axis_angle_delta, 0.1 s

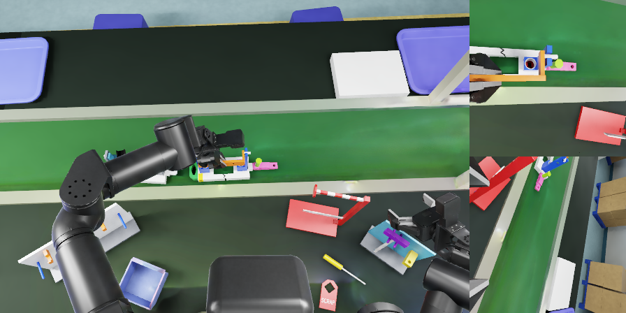R 354 -427 252, 75 33 -57, 40 -92 -1, 107. L 507 88 156, 2 -34 -94, -100 -6 0, 8. Camera 76 23 1252, 38 2 -92, 1 -100 -2

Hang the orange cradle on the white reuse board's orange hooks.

left position: 0.1 -0.1 0.6; rotation: -0.65 -0.72 0.24 0.4; gripper: 0.0
